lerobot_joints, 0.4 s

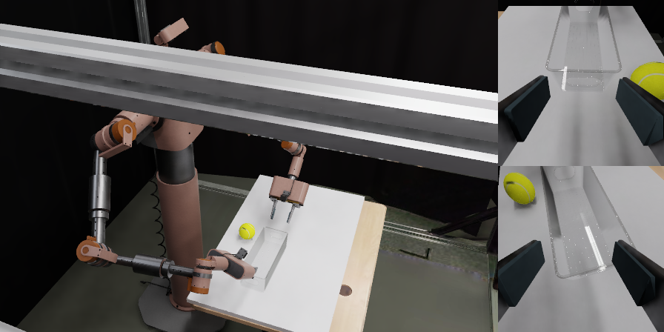R joints 123 -41 -116 -74 99 78 -72, 460 -380 110, 19 72 -67, 95 -29 -4, 63. L joints -123 -96 141 -70 -61 58 52, 497 -88 102, -4 -79 -61, -100 4 0, 61. Camera 865 -1476 1328, -28 78 -56, 94 34 0
{"right_j1.pos": 123.5, "right_j2.pos": -41.5, "right_j3.pos": -116.3, "right_j4.pos": -73.9, "right_j5.pos": 99.4, "right_j6.pos": 78.1, "right_j7.pos": -71.6, "right_grip.pos": 81, "left_j1.pos": -122.7, "left_j2.pos": -95.9, "left_j3.pos": 141.4, "left_j4.pos": -69.6, "left_j5.pos": -60.5, "left_j6.pos": 58.1, "left_j7.pos": 52.3, "left_grip.pos": 79}

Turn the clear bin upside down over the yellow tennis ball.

{"right_j1.pos": 129.6, "right_j2.pos": -43.4, "right_j3.pos": -118.2, "right_j4.pos": -60.1, "right_j5.pos": 103.0, "right_j6.pos": 87.2, "right_j7.pos": -86.7, "right_grip.pos": 79, "left_j1.pos": -122.7, "left_j2.pos": -95.9, "left_j3.pos": 141.4, "left_j4.pos": -69.6, "left_j5.pos": -60.5, "left_j6.pos": 58.1, "left_j7.pos": 52.3, "left_grip.pos": 78}
